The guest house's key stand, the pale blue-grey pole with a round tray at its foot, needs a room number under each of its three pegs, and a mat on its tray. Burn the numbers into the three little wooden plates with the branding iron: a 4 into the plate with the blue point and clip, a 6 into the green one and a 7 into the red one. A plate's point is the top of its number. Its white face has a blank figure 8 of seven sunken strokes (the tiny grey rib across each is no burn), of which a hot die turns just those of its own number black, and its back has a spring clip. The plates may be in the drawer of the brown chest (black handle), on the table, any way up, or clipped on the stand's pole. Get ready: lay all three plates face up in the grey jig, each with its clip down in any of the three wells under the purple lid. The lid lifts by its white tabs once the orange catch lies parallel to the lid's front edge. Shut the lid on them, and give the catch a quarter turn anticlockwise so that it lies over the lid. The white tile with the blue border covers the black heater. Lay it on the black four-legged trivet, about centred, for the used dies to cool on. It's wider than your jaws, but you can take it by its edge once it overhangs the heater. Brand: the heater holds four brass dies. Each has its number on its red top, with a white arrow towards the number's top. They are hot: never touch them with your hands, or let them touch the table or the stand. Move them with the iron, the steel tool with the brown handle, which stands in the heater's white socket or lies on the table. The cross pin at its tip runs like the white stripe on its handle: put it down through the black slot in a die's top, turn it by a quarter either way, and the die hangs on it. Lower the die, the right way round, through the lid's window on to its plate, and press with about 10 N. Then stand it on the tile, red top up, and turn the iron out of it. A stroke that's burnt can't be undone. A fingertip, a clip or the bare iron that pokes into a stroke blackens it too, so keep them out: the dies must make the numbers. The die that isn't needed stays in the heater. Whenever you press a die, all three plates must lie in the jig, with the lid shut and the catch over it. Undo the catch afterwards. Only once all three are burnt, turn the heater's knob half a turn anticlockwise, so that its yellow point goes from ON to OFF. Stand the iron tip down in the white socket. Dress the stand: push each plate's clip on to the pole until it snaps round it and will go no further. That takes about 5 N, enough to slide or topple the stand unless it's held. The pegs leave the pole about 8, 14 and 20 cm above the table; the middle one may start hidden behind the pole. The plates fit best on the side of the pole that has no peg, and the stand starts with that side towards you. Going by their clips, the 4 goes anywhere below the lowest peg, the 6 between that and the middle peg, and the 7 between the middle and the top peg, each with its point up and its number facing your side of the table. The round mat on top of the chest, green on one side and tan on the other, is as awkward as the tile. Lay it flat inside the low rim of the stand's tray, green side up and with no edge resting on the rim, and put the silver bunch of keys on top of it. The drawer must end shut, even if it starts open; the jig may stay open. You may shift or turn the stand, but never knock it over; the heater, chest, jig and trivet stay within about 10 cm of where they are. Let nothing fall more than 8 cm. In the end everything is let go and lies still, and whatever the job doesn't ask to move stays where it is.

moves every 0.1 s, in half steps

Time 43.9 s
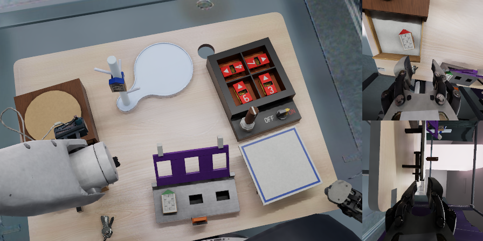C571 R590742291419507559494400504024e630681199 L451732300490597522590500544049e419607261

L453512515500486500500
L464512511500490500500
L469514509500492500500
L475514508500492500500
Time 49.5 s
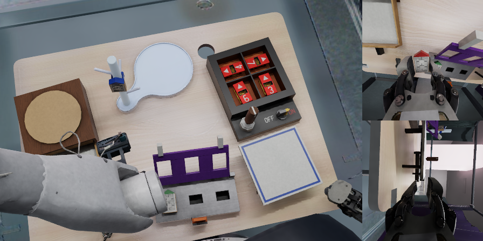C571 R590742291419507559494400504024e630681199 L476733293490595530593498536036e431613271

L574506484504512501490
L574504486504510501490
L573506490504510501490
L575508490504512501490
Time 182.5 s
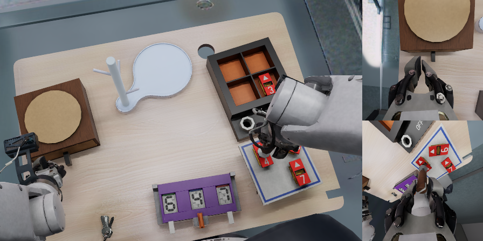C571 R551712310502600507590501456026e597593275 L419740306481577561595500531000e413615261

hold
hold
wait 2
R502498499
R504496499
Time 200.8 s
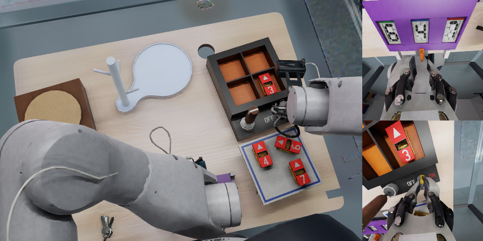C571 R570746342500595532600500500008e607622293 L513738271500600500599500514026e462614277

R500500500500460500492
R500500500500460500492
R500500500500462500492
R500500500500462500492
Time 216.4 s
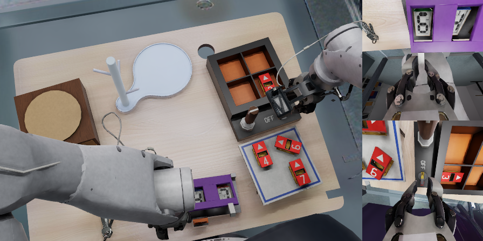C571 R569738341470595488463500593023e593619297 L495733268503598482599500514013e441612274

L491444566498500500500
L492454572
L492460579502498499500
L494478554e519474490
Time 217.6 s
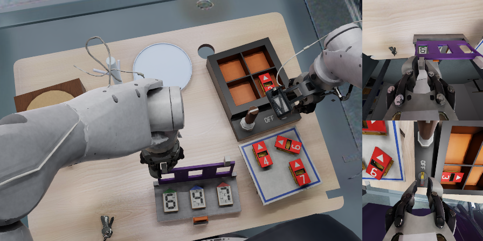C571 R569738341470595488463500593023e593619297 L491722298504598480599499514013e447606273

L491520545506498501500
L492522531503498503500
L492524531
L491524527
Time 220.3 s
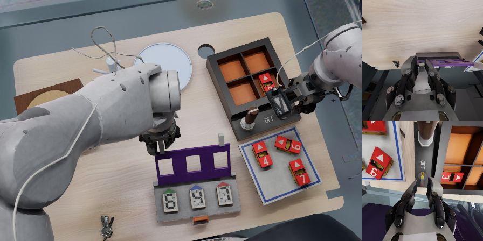C571 R569738341470595488463500593023e593619297 L489731314503599487599499514017e451615277

L497502495500500500511
L499500496
L499500496
L501500496
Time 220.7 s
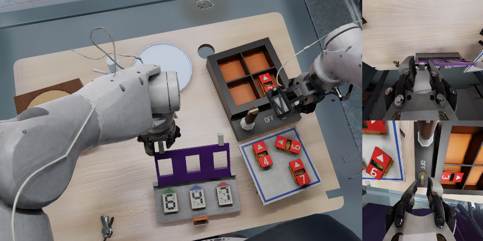C571 R569738341470595488463500593023e593619297 L489731314503599487599499514027e451615277

L501500496
L501500496
L501500496
L501500496
L501500496
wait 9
L499486496
L499472496
L501458502500508498500
L504448509503514495500
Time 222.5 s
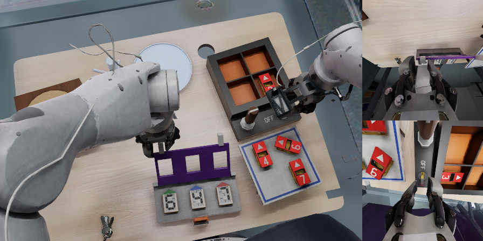C571 R569738341470595488463500593023e593619297 L488726312503599485599499510027e450611276

L506456510508526492500
L505468505509534490500
Re487498503 L506474500506536491500
Re485498502 L505476503508536492500
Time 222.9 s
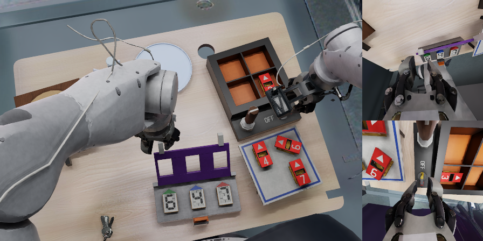C571 R569738341470595489463499593023e592618297 L489721311505599488599493485027e449606273

L508480502508536492500
L508482500506536491500
L511488499504538491500
L511494499504538491500
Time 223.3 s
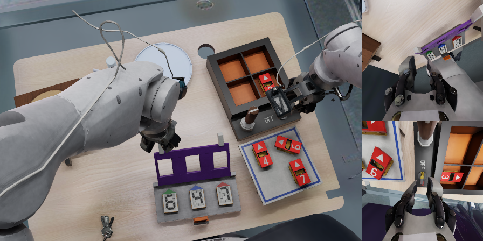C571 R569738341470595488463500593023e591618297 L490719310508599489590488458027e448604272

L512498495504536493505
L512500495504536493505
L514502495504538493500
L516502496504538493500
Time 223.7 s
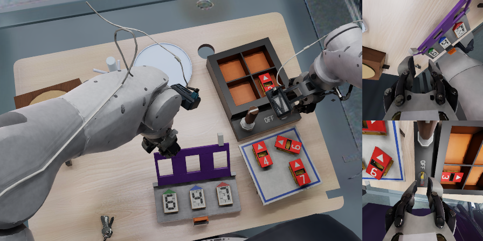C571 R569738341470595488463500593023e591618297 L491719308509599488577486438032e448604272

Re487498503 L516504494504538491500
Re487498503 L514504493504536491500
L515504491502536492500
L514504493504538491500
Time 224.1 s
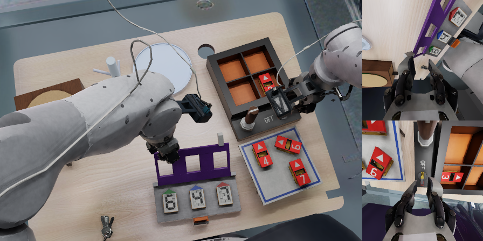C571 R569738341470595488463500593023e590618297 L493721305511599487553484417032e448604272

L516504494504538491500
L515504491502536490500
L517504492504536491506
L515504491504538491506
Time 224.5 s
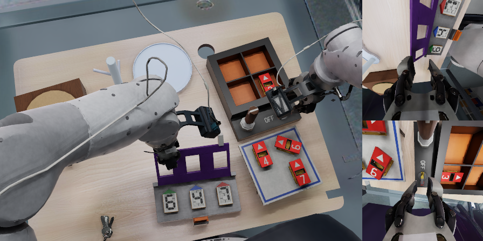C571 R569738341470595488463500593023e590618297 L495722303512598487526484405036e448605272

L515504491502538490500
L515504491502536490500
L517504492504536491500
L517504490505536489500
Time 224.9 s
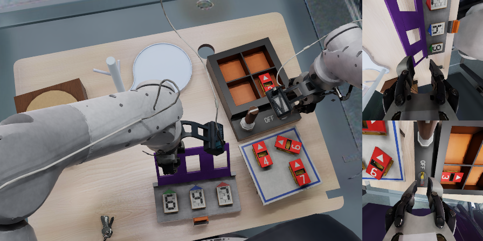C571 R569738341470595488463500593024e590618297 L497724301513598486498486401037e448606273

L517504490503536488500
L515504489502536490500
Re489500501 L517502492503536488505
Re487500503 L517502490503536488500
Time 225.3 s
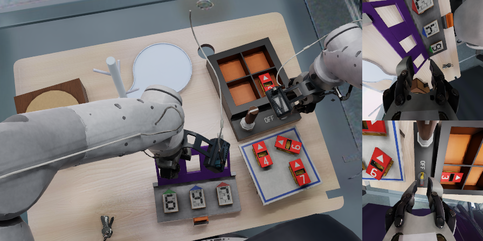C571 R569738341470595488463500593024e589618298 L499726298515597484470489405040e445609274

R484484506499502504500 L515504489505536489500e495506503
R465470514500504508500 L518504488505536489500e500504502
R449458522501506511500 L511502490504530493500
R441454522501506513500 L510500494502524492500
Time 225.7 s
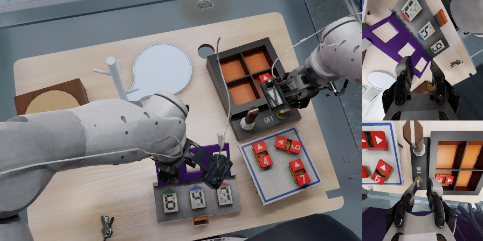C571 R562733343464593489467499594024e587616297 L500727296517597483447494415042e444610274

R441452522500506515500 L512500495502522492500
R461468517499504510500 L509500498501514494500
R456472511500504508507e476490498 L509500496501514494500e513492499
R442470510501506511507e468486496 L509500496504520493500e515490500
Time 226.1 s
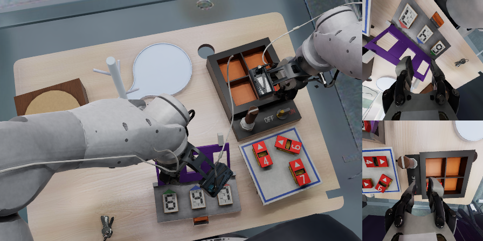C571 R552726346456589490471496596027e584614296 L502728294519597482436498423042e444611275

R435466510501506513500 L505500497505524495500
R459478506500504508500 L504498499501514496500
R453478505500502508500 L507500498501514494500
R441472506499506510500 L508500500504520493500e513494499
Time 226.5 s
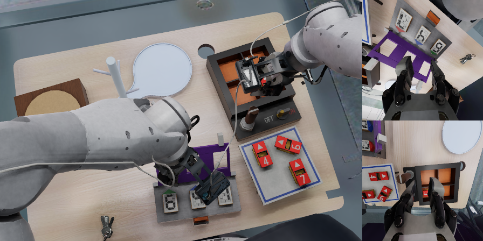C571 R543722348451587492475495597030e581612296 L502728294519597482427501431042e444611275

R430466507498506514500 L511500497504522493500e517490498
R453476505498502508500 L502500499502514499500
R453478505500502508507e471496499 L504500499503514497500
R440474507499506512507e468494498 L506500500503520495500
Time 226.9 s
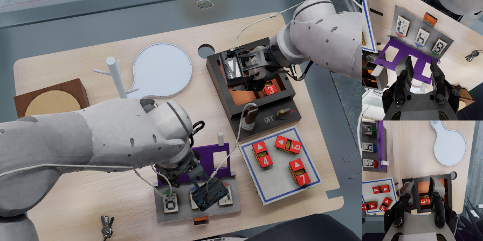C571 R530715349442581493480494598034e577611295 L503729292519596481418505443042e447611275

R434472506499506512500 L507502496504522493500
R457480506498504508500 L509500498501514494500e511494499
R454478503498502508500 L510500494499514496500e514496502
R440472507499504512500 L504504499499518496500
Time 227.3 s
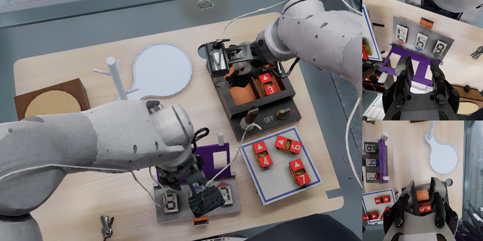C571 R521712350437578494484494599036e573611295 L504730290520596479412508453042e448611275

R429470505498504514500 L506506500499518496500
R454480503498502508500 L506504500499512498500
R452482500498502508500 L507506496494512499500
R439476503497506512500 L509510496490514498500
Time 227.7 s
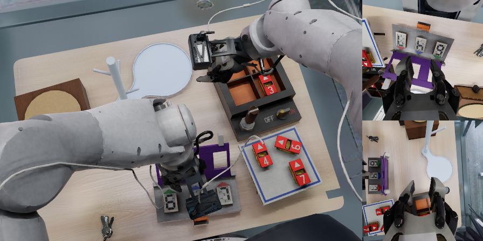C571 R510707351431573496488494599036e570611295 L505731289520595474407509463042e450613276

R428474500497504514500 L509514496488514499500
R452484500500502508500 L506508501494508500500
R451484500500502508505 L506510500490508499506
R438480501497504512505 L508514494484512500506
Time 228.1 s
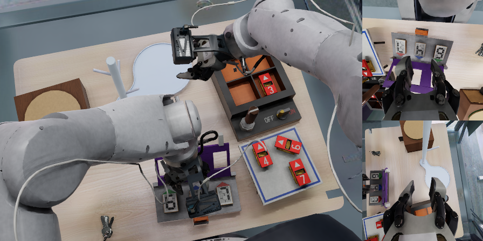C571 R497702352425566497492495600039e566612295 L507734287517591463404507472046e454618278

R426476498497504514500 L510520494481512501500
R451486498498502508500 L508514500487506501500
R451486498498502508500e499510506 L508514500487506501500
R440480499497504512500e498514508 L507514496484510500500
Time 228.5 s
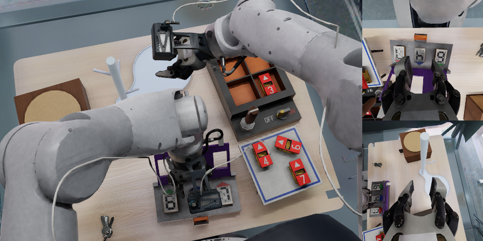C571 R486699352421561498495497600040e563613295 L508737285513586451402503479047e460625280

R435476498496504516500 L510518494484510500500
R449484499498502510500 L508514500488506499500
R459488498498500508500 L508510502490504499500e501540504
R466488497499502506500 L504508501492504500500e495540505
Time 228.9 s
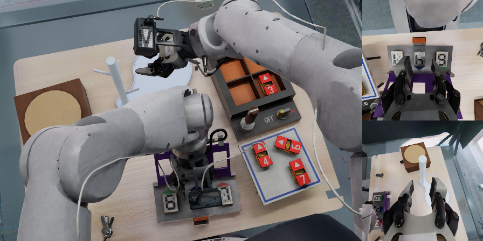C571 R476695352416555499498498600040e561616296 L509740283509581442401500484047e463632281

R469490498499502506500 L511506499492502498500
R474492497e506510508 L508504500492502498500
R480494499499500504500e510510509 L506504501
R482490499499500506500 L503504503496502499500
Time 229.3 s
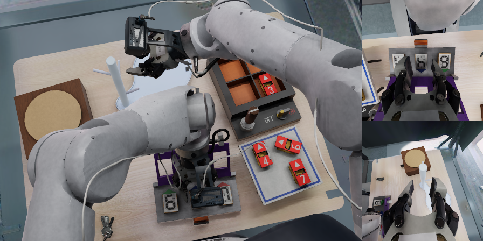C571 R471694352415553499498499600040e561617297 L510741282509578438401501486047e464637281

R484492500 L503502503e494522500
R485492500499502504500 L503502505498502500500e489524501
R484494498 L508498502495500497500
R488496499 L508498502
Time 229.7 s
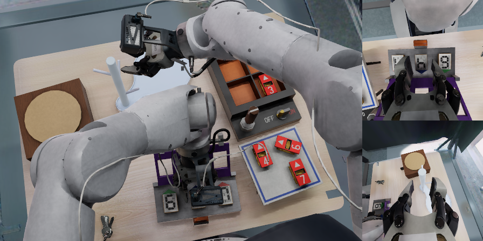C571 R469693352414551500499499600040e560618297 L510742282508576436401501488047e463640282

R492498498e509508506 L503500503
R496498499e511506505 L501498504
R498496500 L501498504
L503498505
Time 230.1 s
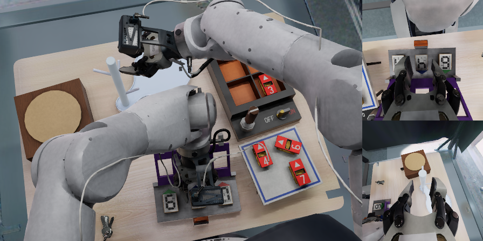C571 R468693352414551500499499600040e561618298 L510742282509576436401501488047e464641282

L501498504
L501498504
L501498504
L501498504
L501498504
L501498504
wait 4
L482494499
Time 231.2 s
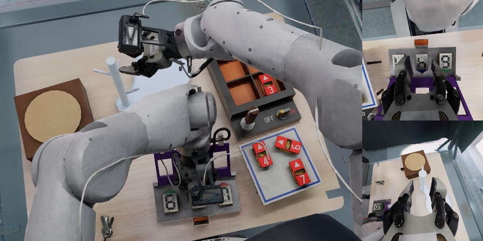C571 R468693352414551500499499600040e561618298 L510742282509576436401501488047e464641282

L463490499
L442488500
L430486499
L428484498
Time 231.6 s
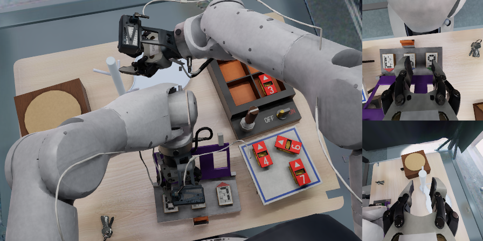C571 R468693352414551500499499600040e561618298 L501739282509576436401502488047e456636282

Re513506505 L428484498
Re515508506 L426484498
L428486498
L429484496
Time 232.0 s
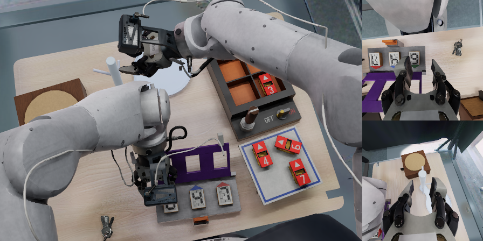C571 R468693352414551500499499600040e563619298 L485736282509576436401502488047e446630280

L427482496
L427484496e478466490
L429484496e482466489
L424484499
